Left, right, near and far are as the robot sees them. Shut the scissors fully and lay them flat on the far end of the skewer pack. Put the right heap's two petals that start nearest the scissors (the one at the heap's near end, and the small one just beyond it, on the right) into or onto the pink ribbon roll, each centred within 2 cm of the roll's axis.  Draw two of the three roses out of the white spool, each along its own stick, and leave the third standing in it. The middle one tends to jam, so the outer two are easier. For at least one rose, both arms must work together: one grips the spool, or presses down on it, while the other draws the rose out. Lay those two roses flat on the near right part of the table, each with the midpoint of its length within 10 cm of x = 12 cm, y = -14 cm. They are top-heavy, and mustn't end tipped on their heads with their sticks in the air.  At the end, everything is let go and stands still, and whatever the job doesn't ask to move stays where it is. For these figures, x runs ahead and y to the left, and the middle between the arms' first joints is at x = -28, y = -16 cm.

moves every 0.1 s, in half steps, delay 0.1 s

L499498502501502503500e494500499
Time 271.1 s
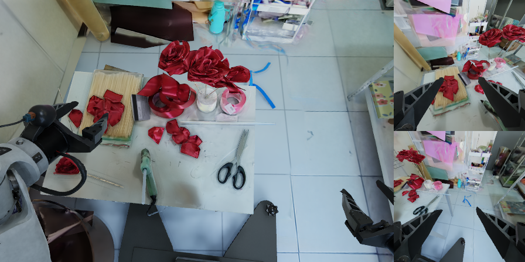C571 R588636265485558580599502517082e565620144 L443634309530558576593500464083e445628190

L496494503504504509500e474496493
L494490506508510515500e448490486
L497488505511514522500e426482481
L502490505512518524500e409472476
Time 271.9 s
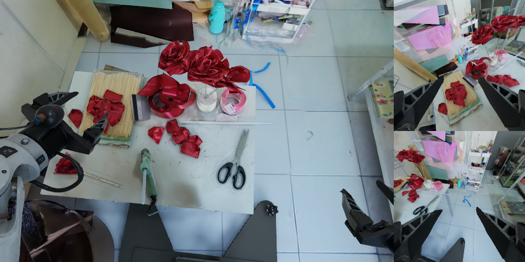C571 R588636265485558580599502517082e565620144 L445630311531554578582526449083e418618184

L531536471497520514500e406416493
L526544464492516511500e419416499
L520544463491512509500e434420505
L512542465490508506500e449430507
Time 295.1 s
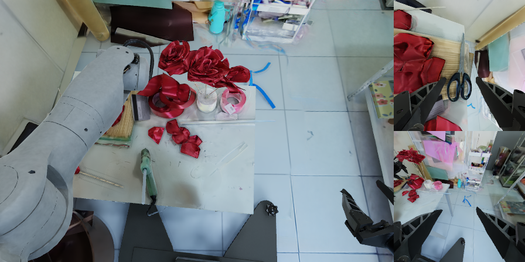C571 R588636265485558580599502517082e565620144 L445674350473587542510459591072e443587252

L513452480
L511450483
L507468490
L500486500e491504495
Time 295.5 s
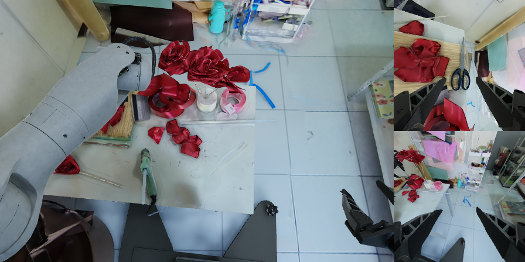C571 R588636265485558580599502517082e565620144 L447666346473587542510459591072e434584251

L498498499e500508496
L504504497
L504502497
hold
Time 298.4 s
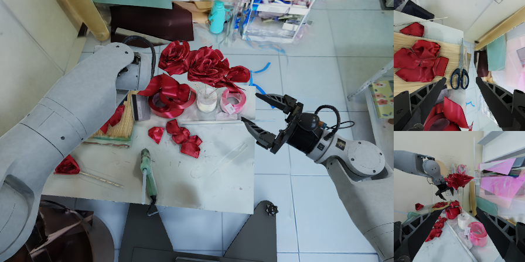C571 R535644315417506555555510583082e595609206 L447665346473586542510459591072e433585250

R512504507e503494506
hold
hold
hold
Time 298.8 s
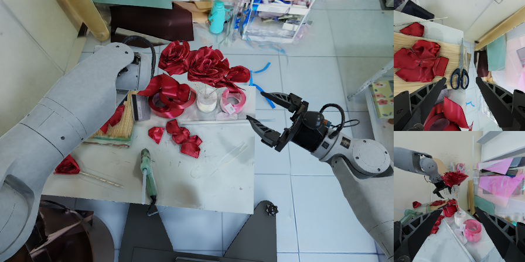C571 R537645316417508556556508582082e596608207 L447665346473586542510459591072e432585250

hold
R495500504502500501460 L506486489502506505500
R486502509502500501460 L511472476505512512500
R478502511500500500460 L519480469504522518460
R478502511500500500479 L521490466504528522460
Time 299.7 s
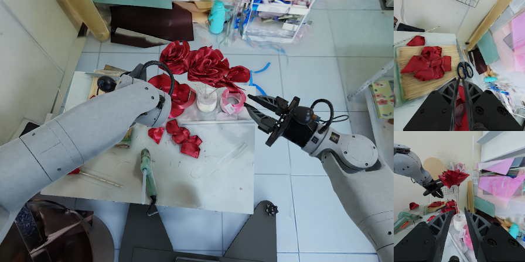C571 R532645320418507556557508582028e592608210 L454662336466577554542462582005e425583248

R478502511 L543504475504528522500
R480502512 L553498478502530522500
R483502511 L568486484504530518500
R484502509 L571482486505526516500
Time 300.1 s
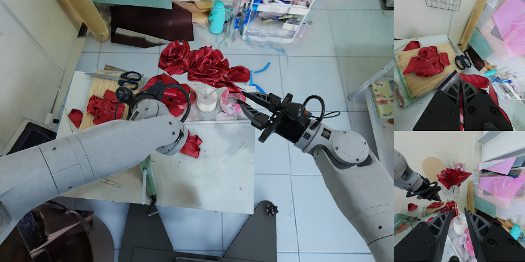C571 R528646322418507556557508582028e590609213 L462662331466570562564468570000e427582249

R486502506 L558484490505520512500e520504509
R486502506 L558488488505520512500e520506506
R485502508 L563494479506522514500
R487502507 L559496479503520511500
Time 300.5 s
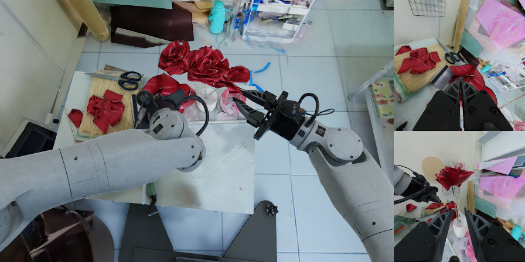C571 R526646324418507556557508582028e588609214 L474659328469564570576473558000e431582251

R494502503 L556496480505522512500
L561494478508526515500
L552500480505520512500
L552500483507520513500
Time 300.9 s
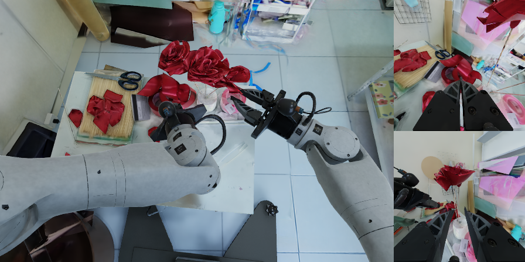C571 R525646325418507556557508582028e587609215 L486659324475559577587478545000e436582252

L561502480508524518500
L545504483503518511500
L544506490505518512500
L552506492508524518500
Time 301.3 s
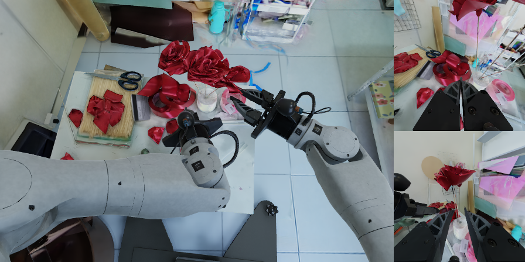C571 R524646325418507556557508582028e587609215 L496659320481553582594485531000e442582254

L538508493504518514500
L526512507505514512500
L527514517507516513500
L530516512505516512500
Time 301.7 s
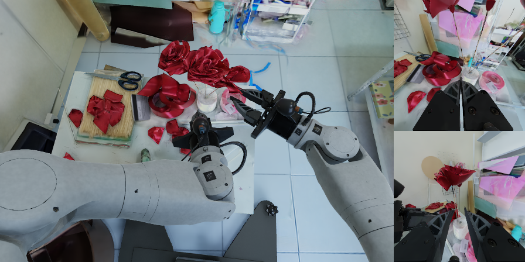C571 R524646325418507556557508582028e587609215 L504661320488549587598493517000e448583254

L516512509504510509500
L506510514503504506500
L501510519503504504500e515498501
L499510520
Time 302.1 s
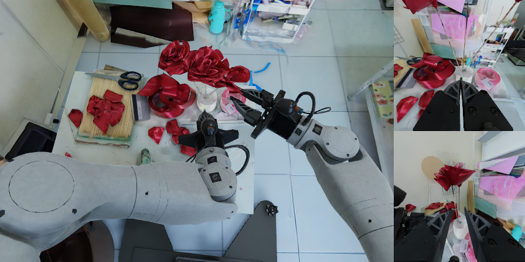C571 R524646325418507556557508582028e587609215 L508663321492546588599497510000e451585254

L499504520503502504500
L498504517
L498506512501502503500
L498508512
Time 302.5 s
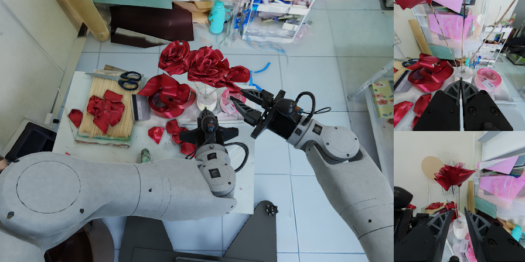C571 R524646325418507556557508582028e587609215 L509664324494545589600498508000e453585254

L497506514500500504500
L496504512
L498502508
L497502505
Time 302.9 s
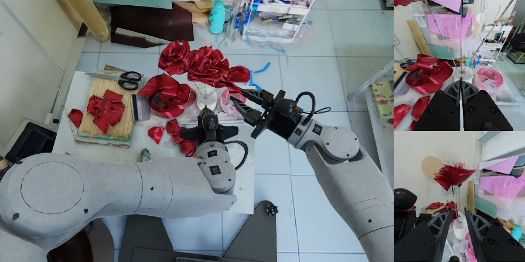C571 R524646325418507556557508582028e587609215 L509665325493546589600500507000e454585254

L497502505
L495500504
L495500504
L496500503
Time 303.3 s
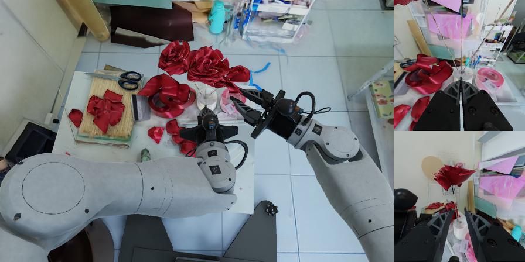C571 R524646325418507556557508582028e587609215 L509666326493545589600500507000e454585254

L498500504
hold
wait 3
R485502510 L502508513
R472502519 L504514522
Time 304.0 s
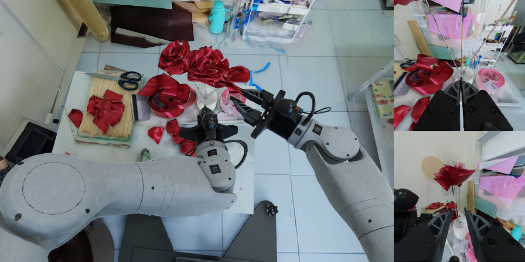C571 R524646325418507556557508582028e586609216 L508666327493545589600501507000e454585254

R475500516 L502512517
R485500515 L504512509
R486502513 L505514507
R484500512 L503514506
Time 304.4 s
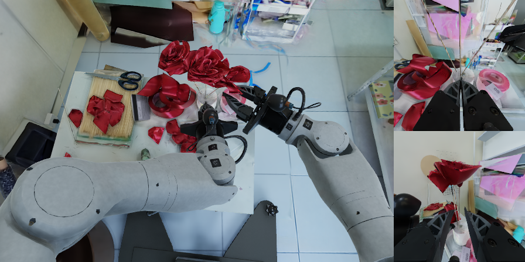C571 R519647328417507556556508582028e582609219 L509668330493545589600501507000e456587253

R491500509 L503510504
R494500508 L502508501
R494500508 L503506499
R494500508 L501508498
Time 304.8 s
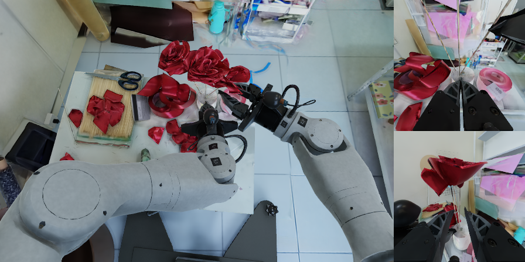C571 R517647329417507556556508582028e580608221 L509670331493545589600501507000e458589252

R494500508 L501508498
R492500507 L501508498
R493500505 L499510497
R496500503 L500508496
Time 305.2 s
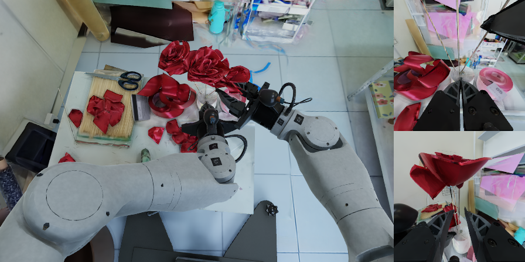C571 R515647331418507556557508582028e578608222 L509671331493545589600500508000e458590252

L500508496
L498508495
L499508493
L499508493
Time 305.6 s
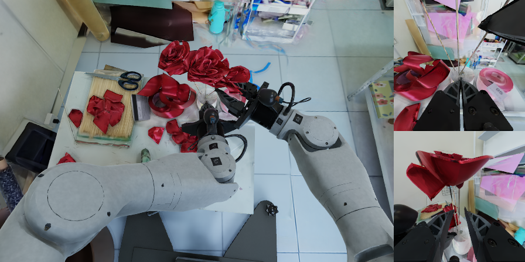C571 R515647331418507556557508582028e577608223 L510671331493544589600500508000e458590252

L499508493
L499508493
L499508493
R500500500500500500472 L499510493
R500500500500500500472 L499510493
R500500500500500500486 L499510493
L499510493
